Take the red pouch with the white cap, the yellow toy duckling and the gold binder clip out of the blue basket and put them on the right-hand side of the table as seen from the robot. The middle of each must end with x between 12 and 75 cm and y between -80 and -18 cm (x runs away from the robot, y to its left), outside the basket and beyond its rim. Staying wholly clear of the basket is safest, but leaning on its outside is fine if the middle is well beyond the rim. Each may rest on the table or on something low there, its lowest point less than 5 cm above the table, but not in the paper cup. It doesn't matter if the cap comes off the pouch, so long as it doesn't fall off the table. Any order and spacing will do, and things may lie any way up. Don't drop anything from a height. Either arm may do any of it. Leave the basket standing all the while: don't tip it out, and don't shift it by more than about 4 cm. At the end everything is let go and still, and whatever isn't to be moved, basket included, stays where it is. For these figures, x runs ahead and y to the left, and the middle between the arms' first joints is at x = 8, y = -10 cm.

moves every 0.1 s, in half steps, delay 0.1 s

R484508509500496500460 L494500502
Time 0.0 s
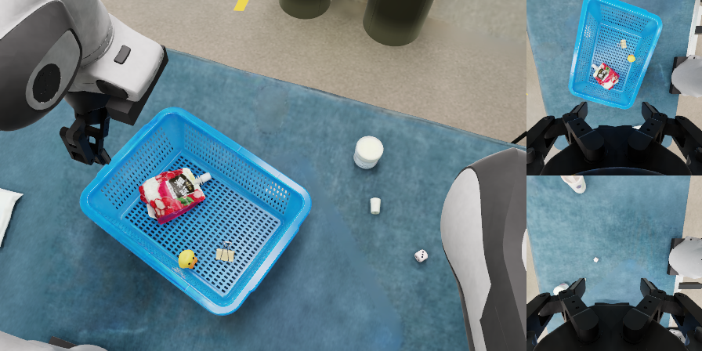C565 R571646295501600499468499405085e532561184 L452645337499600502466501406085e415561223

R468516519500492500460 L490498503
R431536541500484500460 L477498507
R398556562500476500460 L466496511
R369574577500470500469 L449494516
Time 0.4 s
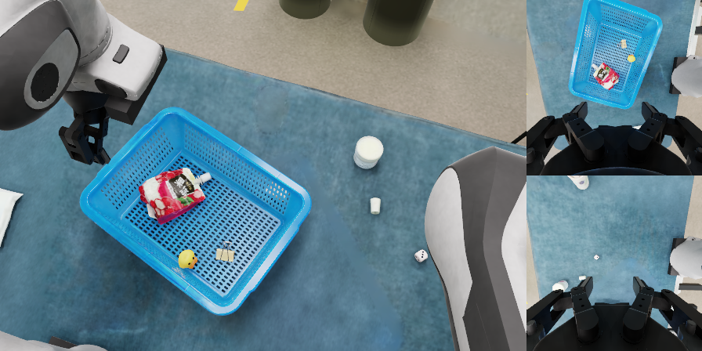C565 R567648298502600499473499404058e533560186 L451645337499600502467501406085e415561223

R357586584499468498478 L435492521
R353590587497468499488 L425490522
R353590587498468501500 L419490524
R355588590496470501500 L417490524
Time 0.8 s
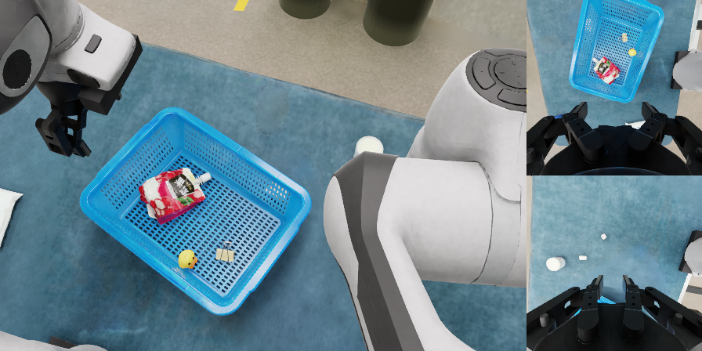C565 R547658309505600500491501400032e536556196 L443644340500600502467502405085e414561223

R356584594497470503500 L417490522
R355584599497470503500 L419492522
R353584599497468503500 L421494521
R356586601498468501500 L427496521495502504500
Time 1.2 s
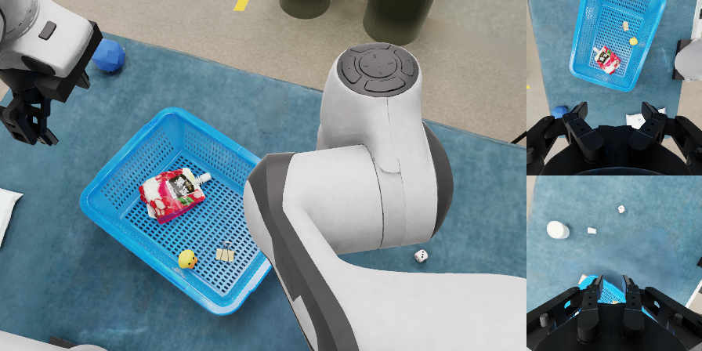C565 R526669320505600501508501400032e537553215 L433642343500600504468504405085e415561223

R356588601497468499500 L433496519495502504500
R356590603499468498500 L443498518495504504500
R354590603497468499500 L450498516495504504500
R354594603497468499500 L463500510495504504500
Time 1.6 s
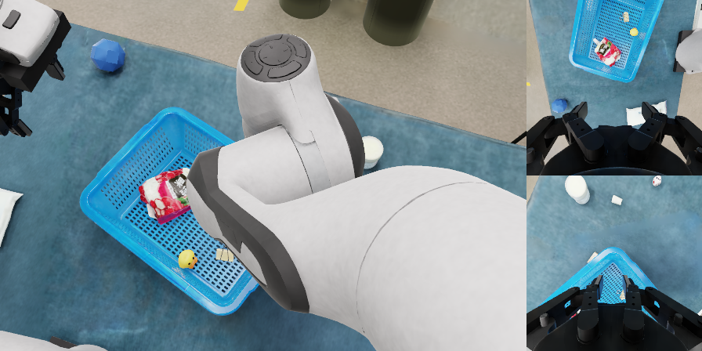C565 R505680333506600502526500403032e537556237 L424641346500600504468504406085e415560224

R353596604498468501500 L475502506495502504500
R361598599500470500500 L482504504495502504500
R372600593500474500500 L484504501495502504500
R397596579500480500500 L485504500495502504500
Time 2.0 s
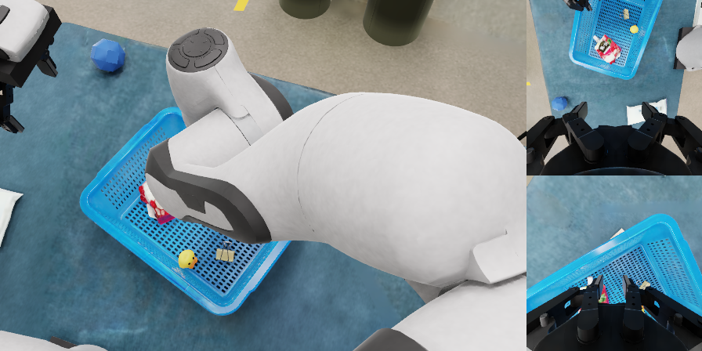C565 R485692345506600502542500409032e534565259 L422640347501600504467504406085e415560225

R419590568502484499500 L485502500495502504500
R449576552501490497500 L487502500495502504500
R469562539501494497500 L489502499
R484540528 L496500499
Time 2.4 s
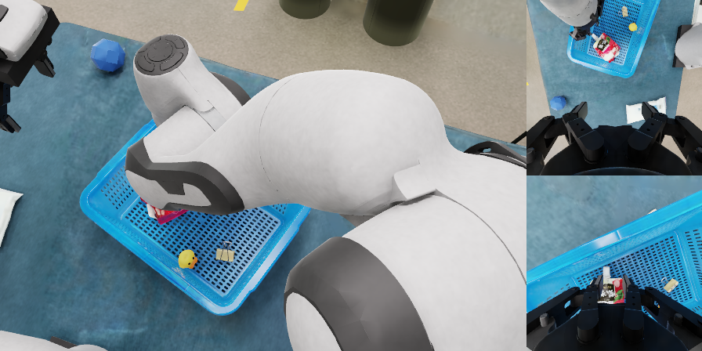C565 R473703352505600502550499414032e530575272 L421641347499600503467503406085e415560226

R494522521
R499510517
R500506513
R499504511
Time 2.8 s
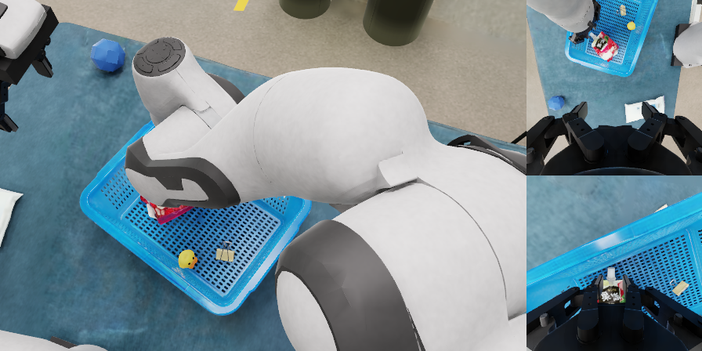C565 R472707354505600501551499414032e528578275 L420641347499600502466501406085e416559227

R501506508
R500506506
R499506504
R499506503
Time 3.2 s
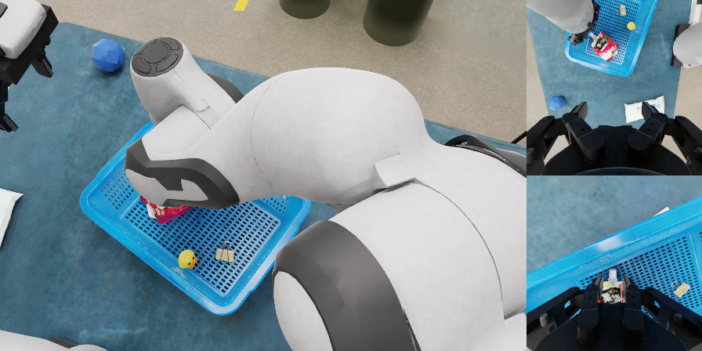C565 R472707355506600503551499414032e528579275 L420641347499600502466501406085e416559227

hold
hold
hold
hold
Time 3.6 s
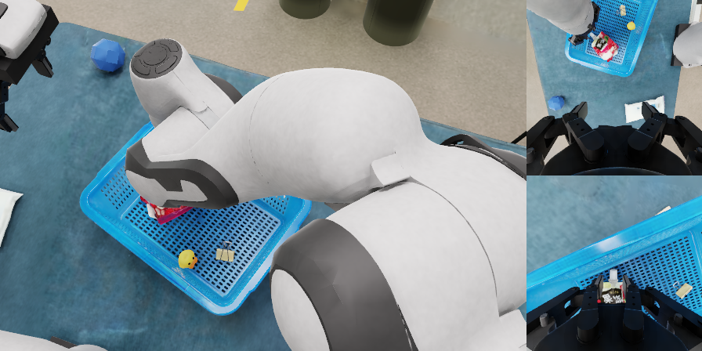C565 R472708355506600503551499414032e528579276 L420641347499600502466501406085e416559227

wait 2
R501514497
R501528497
R501536497
R501540496
R499536496
R499528498
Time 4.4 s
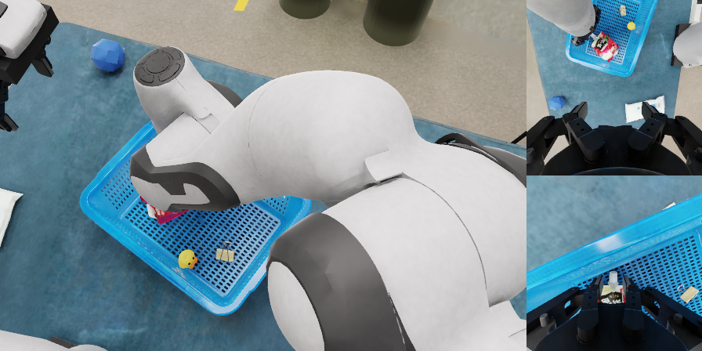C565 R472712355506600503551499414032e527581277 L421641347499600502466501406085e416559227

R499522498
R498518501
R498518501
R499516503
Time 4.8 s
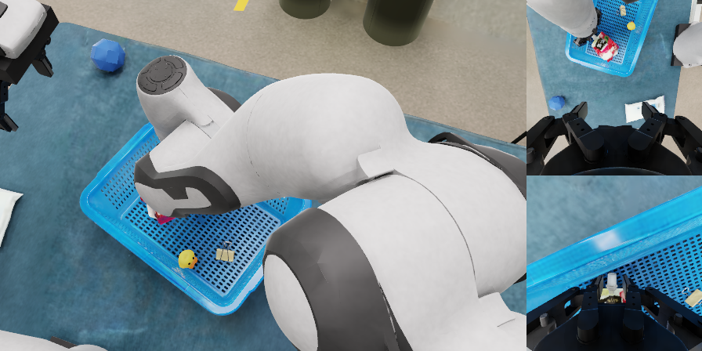C565 R472716354506600503551499414032e527583279 L421641347499600502466501406085e416559227

R499512503
R499506503
hold
hold
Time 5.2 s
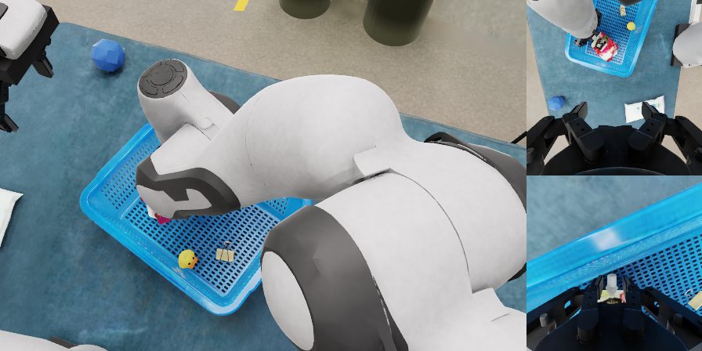C565 R472717354506600503551499414032e526584279 L421641347499600502466501406085e416559227

hold
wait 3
R502502499502500499469
R502502499502500499469
R500502500500500500472
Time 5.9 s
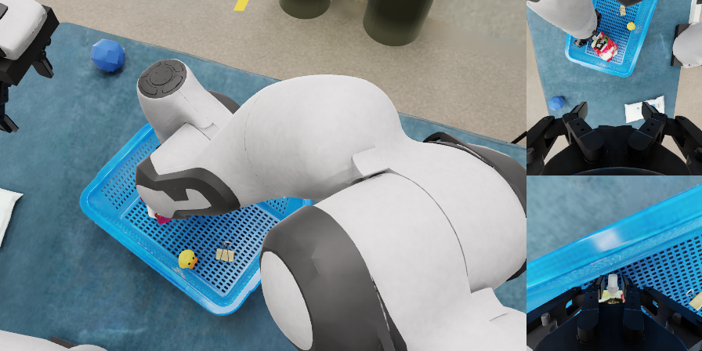C565 R472717355506600503551500414024e526584279 L421641347499600502466501406085e416559227

R499500498500500500481
R501500497500500500485
R501500497500500500485
R501480497500500500485
R501460497
R512412490
R524366482
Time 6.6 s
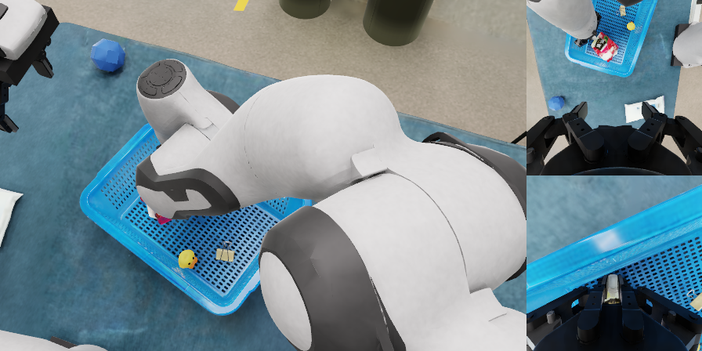C565 R472717355506600504551500414015e526583278 L421641347499600502466501406085e416559227

R556336457
R586326433
R625350405
R652382384496496499490
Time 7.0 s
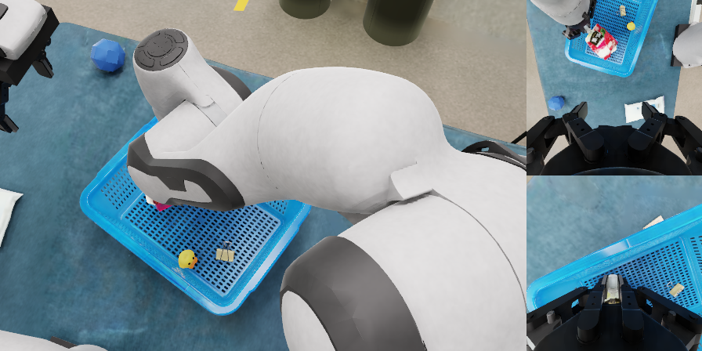C565 R476698355506600506550502413015e530573269 L421641347499600502466501406085e416559227

R668420369496496499490
R674448362
R671466364
R667474367
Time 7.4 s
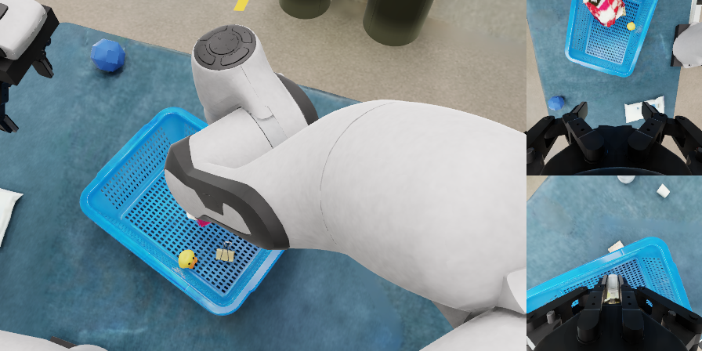C565 R498687341506600503550500413015e537560250 L421641347499600502466501406085e416559227

R666478369
R665478374
R664482376
R662486377
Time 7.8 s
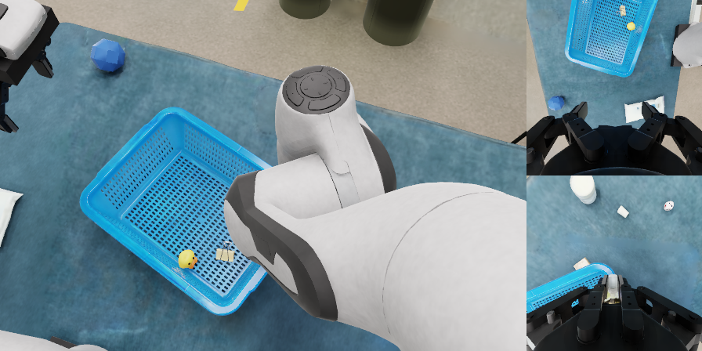C565 R522686326506600502550499413015e539554232 L421641347499600502466501406085e416559227

R655508381
R650528385
R629566398
R610596410
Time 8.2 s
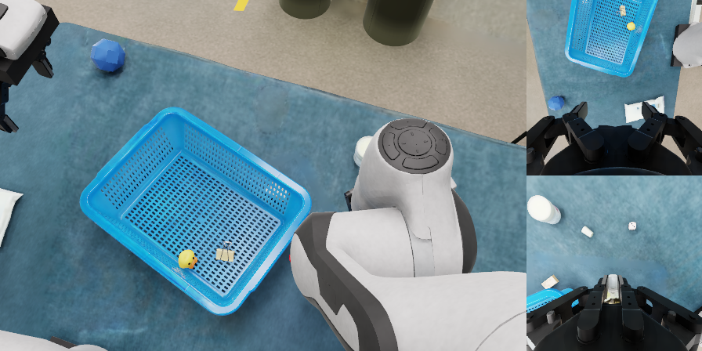C565 R545689311506600503550499413015e540553220 L421641347499600502466501406085e416559227

R579614433
R556624453
R531618473
R517610486
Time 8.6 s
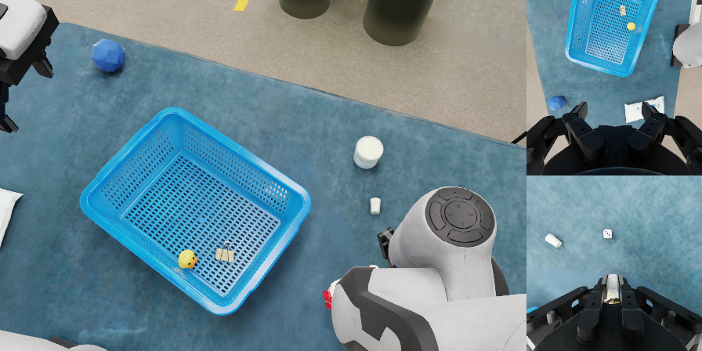C565 R557703301507600505551501414015e544553227 L421641347499600502466501406085e416559227

R505588496
R503568503
R507542510
R508522512
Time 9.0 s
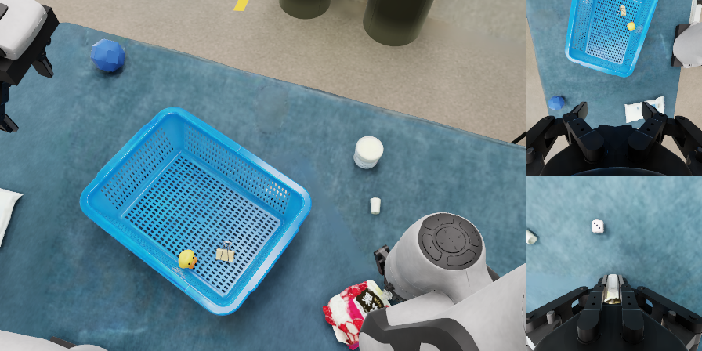C565 R558716299506600504552501414015e552557243 L421641347499600502466501406085e416559227

R504510511
R501502508
R500500506
hold
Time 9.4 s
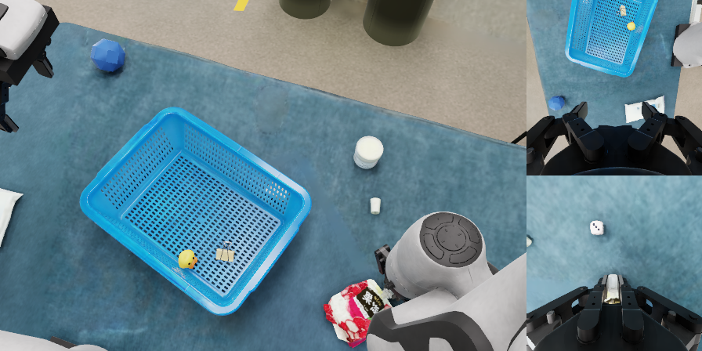C565 R559718300505600504551501414015e554559247 L421641347499600502466501406085e416559227

hold
hold
hold
hold
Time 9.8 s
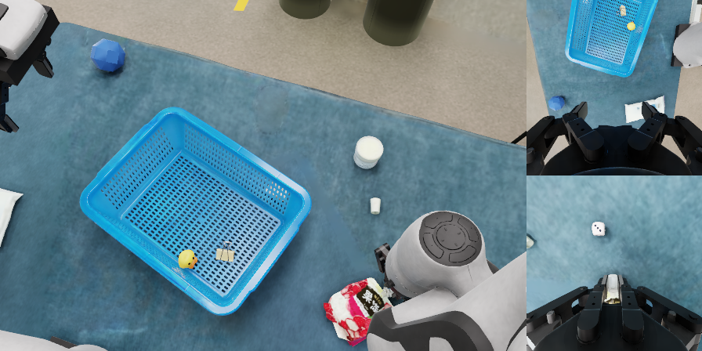C565 R559718300506600504551501414015e554559247 L421641347499600502466501406085e416559227

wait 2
R499500498498500501533
R499498498498500501533
R499478498498500501533
R501458497498500501524
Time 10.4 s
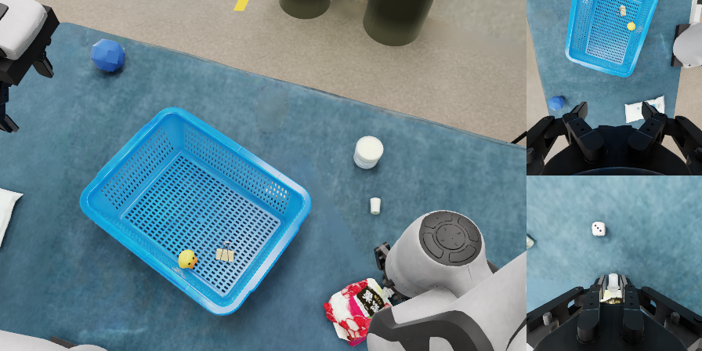C565 R558718300505600504551501414029e554558246 L421641347499600502466501406085e416559227

R496410495497498499515
R494364489499496496506
R456344487499490496500e390462279
R414334488501484497500
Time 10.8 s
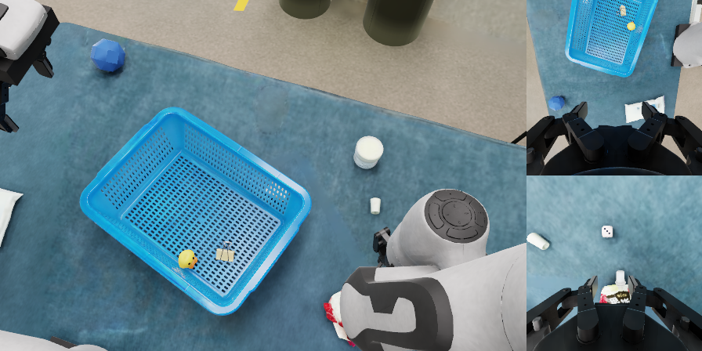C565 R557709304504600502550500413048e548556238 L421641347499600502466501406085e416559227

R367368490503480501500
R339408490499478504500
R328448494497478505500
R324476502494480506500
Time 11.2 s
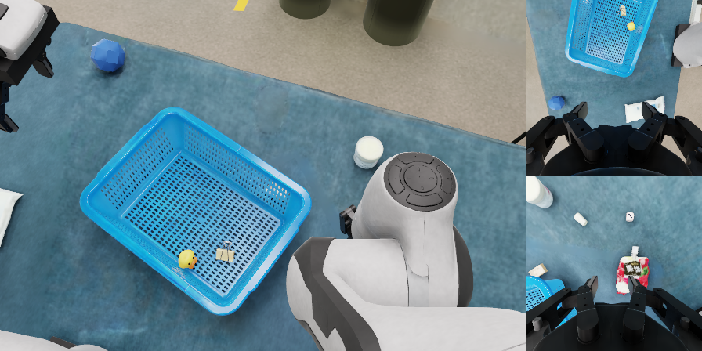C565 R538690305503600503558501419048e537553215 L421641347499600502466501406085e416559227

R322490508492482507500
R320496515490482507500
R317502519488482510500
R316506521487482511500
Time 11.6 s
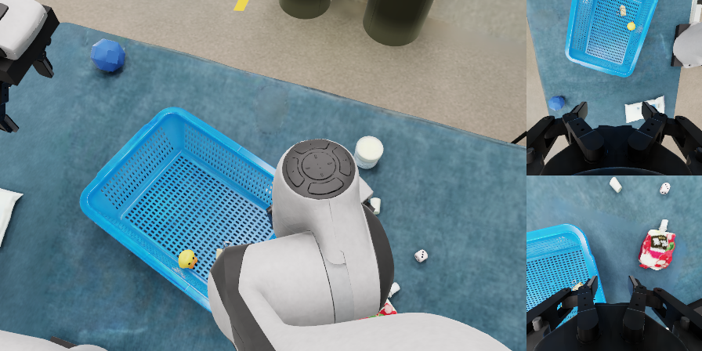C565 R512687307502600503567501426048e535553216 L421641347499600502466501406085e416559227

R314516522486482509500
R316528523486482509500
R333552522485484507500
R350572523487486504500
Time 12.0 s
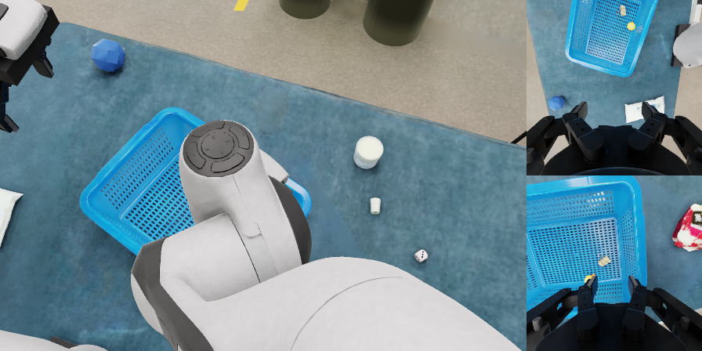C565 R484687310498600501574502433048e533554229 L421641347499600502466501406085e416559227

R390592518489490504500
R419602517490494503500
R454592513493496504500
R476576510495498504500
